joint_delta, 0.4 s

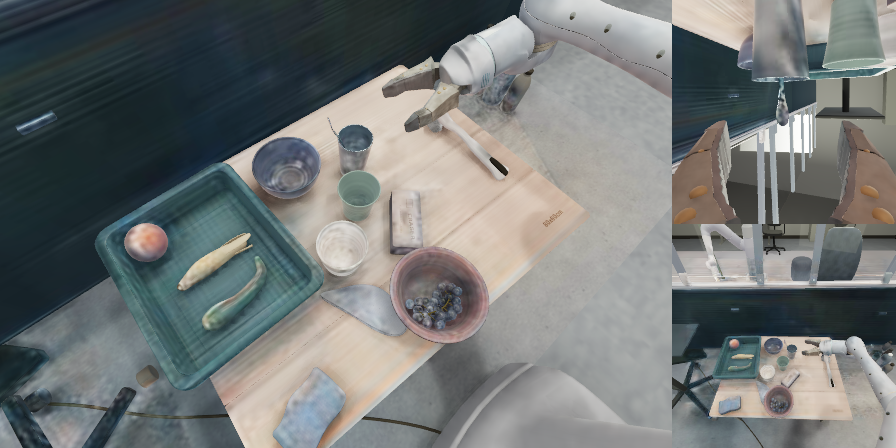R joints -35 73 63 46 14 66 -85, 656 -164 158, 32 89 -33, -93 35 3, 89. Camera 369 239 617, 34 -30 -89, -65 -76 0

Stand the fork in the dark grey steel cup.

R483495496485506525499501
